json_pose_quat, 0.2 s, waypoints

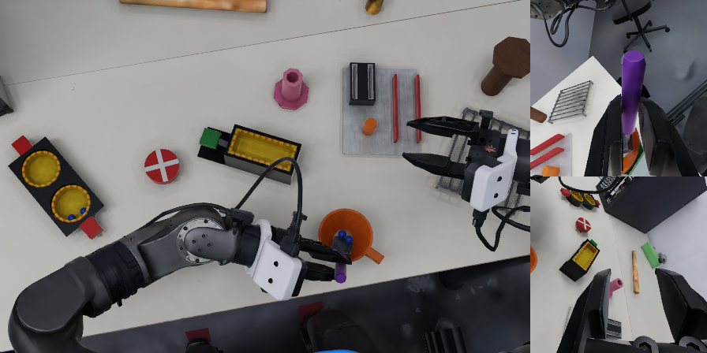R 287 -183 224, 45 86 -24, 68 -15 72, 33. L 172 -72 153, -35 -88 -31, -77 46 -44, 13. Camera 77 36 958, 26 -5 -96, -20 -98 0
{"right": {"position": [0.287, -0.183, 0.224], "rotation": [0.079, -0.451, -0.645, -0.612], "gripper": 0.033}, "left": {"position": [0.172, -0.072, 0.153], "rotation": [0.394, 0.280, -0.758, 0.439], "gripper": 0.013}}

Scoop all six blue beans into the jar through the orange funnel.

{"right": {"gripper": 0.034}, "left": {"position": [0.183, -0.081, 0.161], "rotation": [0.447, 0.333, -0.738, 0.381], "gripper": 0.000}}
